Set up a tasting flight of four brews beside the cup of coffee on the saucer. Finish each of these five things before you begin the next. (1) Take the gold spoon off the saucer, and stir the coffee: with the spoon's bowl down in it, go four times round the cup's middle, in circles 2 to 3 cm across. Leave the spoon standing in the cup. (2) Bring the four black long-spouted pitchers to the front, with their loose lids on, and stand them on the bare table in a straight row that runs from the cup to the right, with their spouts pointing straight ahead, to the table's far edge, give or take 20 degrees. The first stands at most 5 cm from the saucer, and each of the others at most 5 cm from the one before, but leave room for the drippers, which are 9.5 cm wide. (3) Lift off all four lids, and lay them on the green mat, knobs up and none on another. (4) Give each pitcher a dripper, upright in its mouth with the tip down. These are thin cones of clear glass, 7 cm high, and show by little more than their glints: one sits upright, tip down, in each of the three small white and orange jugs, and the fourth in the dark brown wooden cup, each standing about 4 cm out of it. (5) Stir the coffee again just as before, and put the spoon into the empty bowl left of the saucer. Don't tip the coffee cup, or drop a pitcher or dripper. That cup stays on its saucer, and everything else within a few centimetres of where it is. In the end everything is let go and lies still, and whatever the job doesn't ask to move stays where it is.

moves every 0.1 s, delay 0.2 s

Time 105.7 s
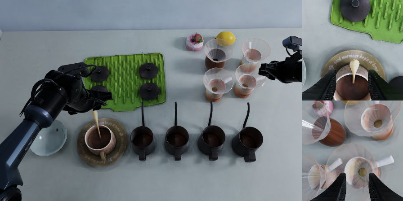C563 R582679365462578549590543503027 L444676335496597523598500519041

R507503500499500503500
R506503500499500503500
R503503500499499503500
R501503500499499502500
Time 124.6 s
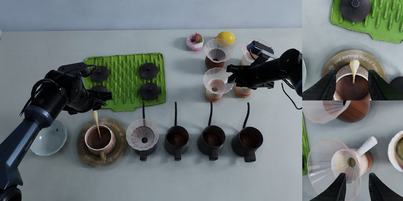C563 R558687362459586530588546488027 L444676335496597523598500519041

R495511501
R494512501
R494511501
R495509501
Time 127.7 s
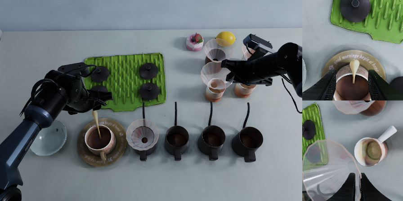C563 R549673353460587529588545487005 L444676335496597523598500519041

R478493470
R478493470
R478494471
R478495471
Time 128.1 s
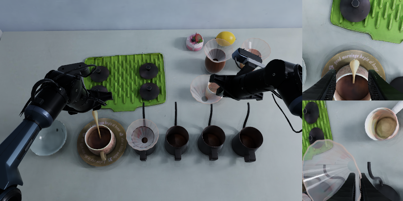C563 R541673342460587528588545486005 L444676335496597523598500519041

R477496471
R477496471
R478496471502502501496
R479496473502502501496
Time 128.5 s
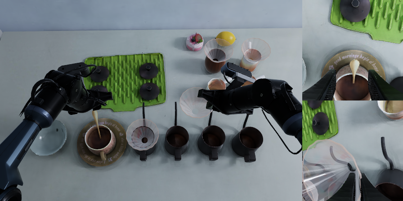C563 R531674330461588528589544486005 L444676335496597523598500519041

R486495482502502501496
R488495486503502501496
R489495488503501501496
R490495489503501501496
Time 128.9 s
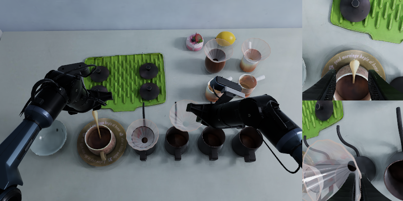C563 R526675324461588528588544484005 L444676335496597523598500519041

R491495490503501501496
R493494493503501501496
R494494495503501501496
R494494496503501502496
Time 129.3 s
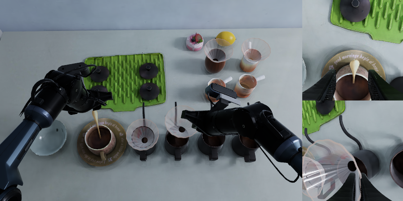C563 R523676319462588528589544484005 L444676335496597523598500519041

R494494496503500502496
R494494495503500502496
R495493497
R497493499
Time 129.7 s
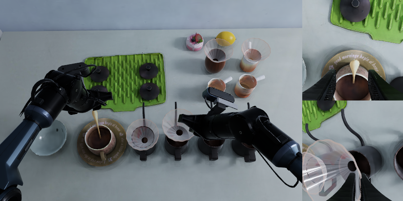C563 R521676317461588528588544484005 L444676335496597523598500519041

R499493501
R500493502
R500493503
R500493503
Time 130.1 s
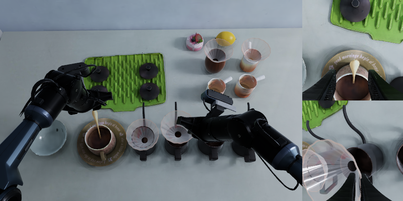C563 R520676316461588529588544484005 L444676335496597523598500519041

R499494502
R500496502
R500498501
hold
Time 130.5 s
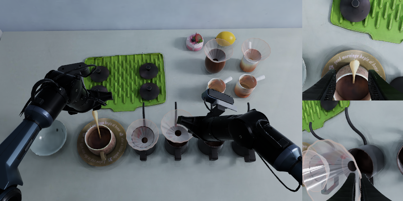C563 R520675317461587531588545485005 L444676335496597523598500519041

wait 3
R500506500
R500512500499500501496
R501521499498500502496
R501526498497500502496
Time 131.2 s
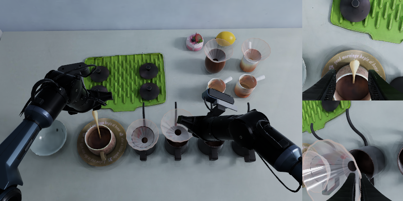C563 R520675317460586532588546485005 L444676335496597523598500519041

R501524498497500502496
R501522499
R501519500
R501518501
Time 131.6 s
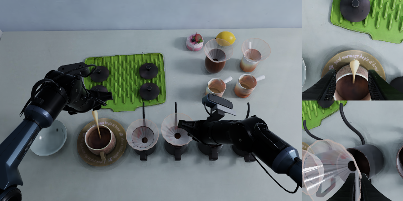C563 R520681316458586530587548486005 L444676335496597523598500519041

R501517500
R501515500
R501515500
R501515500
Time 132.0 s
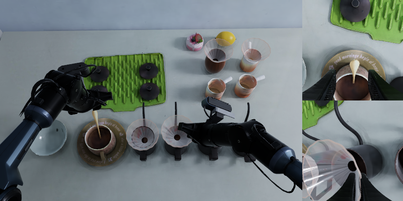C563 R520685316458585531587548486005 L444676335496597523598500519041

R501514500
R501511499
R501508499
R501507499
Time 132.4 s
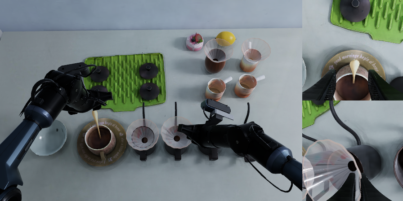C563 R520687316458585531587548486005 L444676335496597523598500519041

R501507499
R501506499
R501505499
R501503500
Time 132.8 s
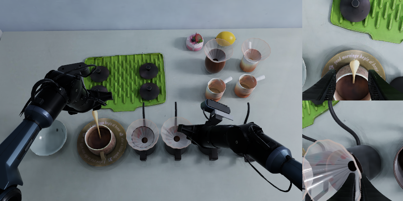C563 R520688316458585530587548485005 L444676335496597523598500519041

R501502500
hold
hold
hold
